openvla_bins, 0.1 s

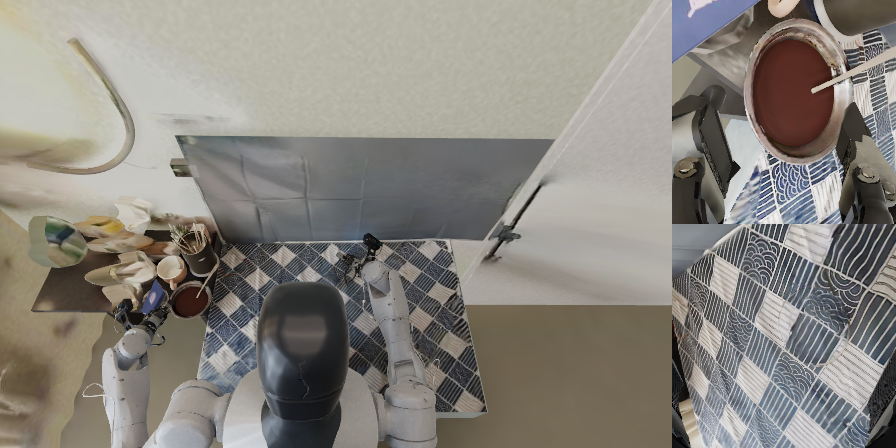R 51 146 1405, -41 -13 90, 75 52 41, 120. L -606 300 1287, 0 -31 95, 68 -70 -22, 64. Camera 1424, 3 -56 -82

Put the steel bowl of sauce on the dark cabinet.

128 128 128 128 128 128 255 131 127 117 127 129 128 221
